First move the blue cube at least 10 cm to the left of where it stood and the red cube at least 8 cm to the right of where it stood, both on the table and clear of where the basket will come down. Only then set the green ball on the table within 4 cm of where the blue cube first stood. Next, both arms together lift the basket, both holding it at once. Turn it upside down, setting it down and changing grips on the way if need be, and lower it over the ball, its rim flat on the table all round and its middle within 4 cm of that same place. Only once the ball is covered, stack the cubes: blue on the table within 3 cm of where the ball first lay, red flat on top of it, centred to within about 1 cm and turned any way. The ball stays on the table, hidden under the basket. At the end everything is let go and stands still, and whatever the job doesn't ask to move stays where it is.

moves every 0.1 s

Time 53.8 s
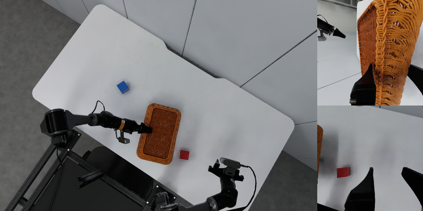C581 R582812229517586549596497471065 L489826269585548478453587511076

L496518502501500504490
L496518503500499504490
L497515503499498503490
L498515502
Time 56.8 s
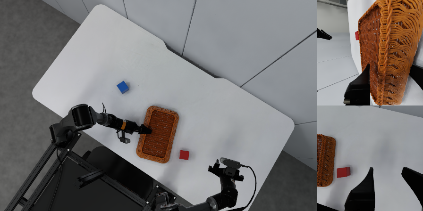C581 R582812229517586549596497471065 L488849269584549477453587512087

L499502500
hold
L491496501
L483491504
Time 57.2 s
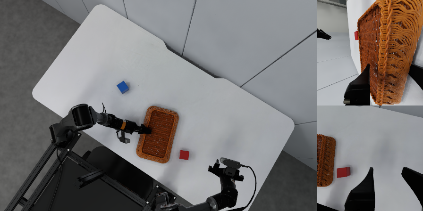C581 R582812229517586549596497471065 L486849270584549478452587512088

L475475506
L471459506
L472455508499500501506
L472461512499498504506
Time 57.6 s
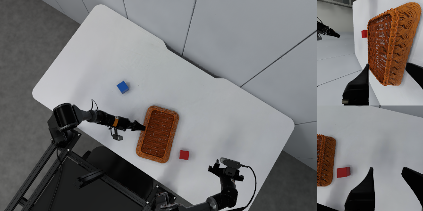C581 R582812229517586549596497471065 L479835273586546479455589512092

L481479523498491508506
L489494532498486510500
L495505538497481511474
L500506542497479509473
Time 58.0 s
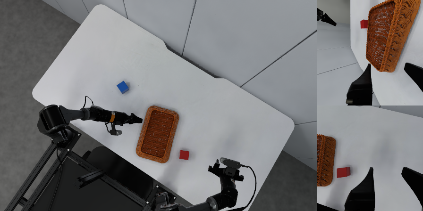C581 R582812229517586549596497471065 L476832283584554490446584503077

L500505544496477508486
L499504546495476508500
L496504545494476508500
L494505544493476508500
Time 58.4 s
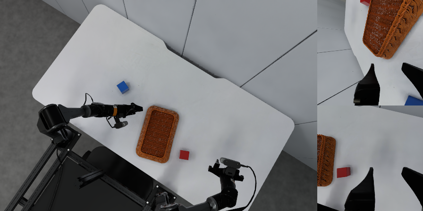C581 R582812229517586549596497471065 L477833295580559506442580488070

L492505542492475507500
L491505540492475507500
L488506538491475507500
L487506536491475507500
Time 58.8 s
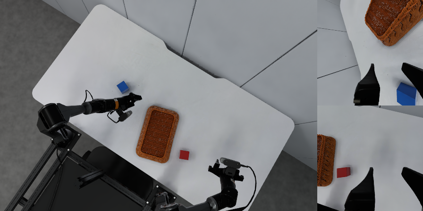C581 R582812229517586549596497471065 L475833310572566524444574464070

L485507533490475506500
L484507531490476506500
L483506529489476505500
L482506527489476505500
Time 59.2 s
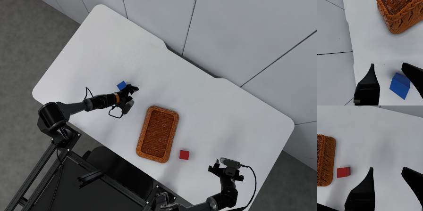C581 R582812229517586549596497471065 L471834320561572534452568444070

L482505524488476504500
L481505522488476504500
L481505519488476504500
L480505517488476504500
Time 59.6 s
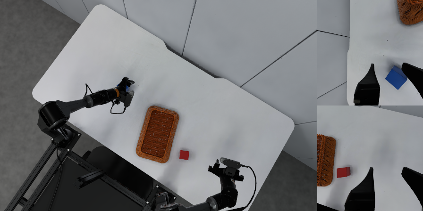C581 R582812229517586549596497471065 L466834327549578540467559426070

L480505515487476503500
L480504514487476503500
L481503511487477503500
L482503508486476502500
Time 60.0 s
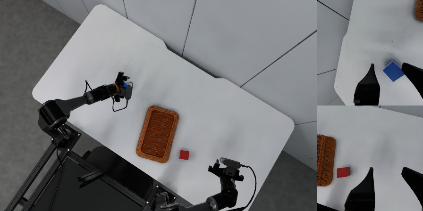C581 R582812229517586549596497471065 L461834332537583541487548413070

L482503505486477502500
L482503504486477502500
L483502502486477501500
L484501500485477501500
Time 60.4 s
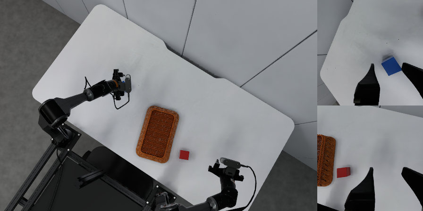C581 R582812229517586549596497471065 L457834334528588538506538408070

L485500498485478501500
L486499496484478501500
L487499493484478501500
L488498492483478501500
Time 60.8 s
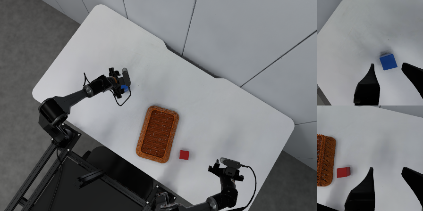C581 R582812229517586549596497471065 L454832333520594528531521407070

L489497490483479500500
L490496488483479500500
L492498487483481500500
L493501488484482501500
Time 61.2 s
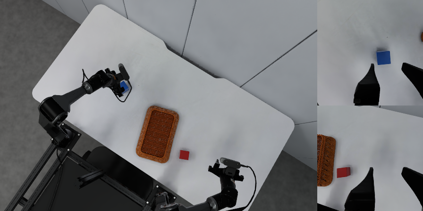C581 R582812229517586549596497471065 L452831331516597517551506414070

L495508491489488501500
L497513494493494501500
L498512496496497501500
L498512498
